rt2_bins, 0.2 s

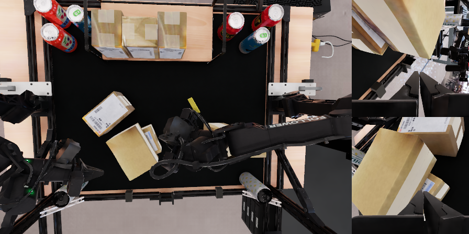R -99 10 186, -4 74 -67, 80 -38 -47, 0. L -202 197 188, -24 -83 -51, -16 -48 86, 0. Camera 6 6 751, -8 -7 -99, 0 -100 7

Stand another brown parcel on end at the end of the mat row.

0 126 133 100 122 126 130 255 129 122 100 134 113 121 253
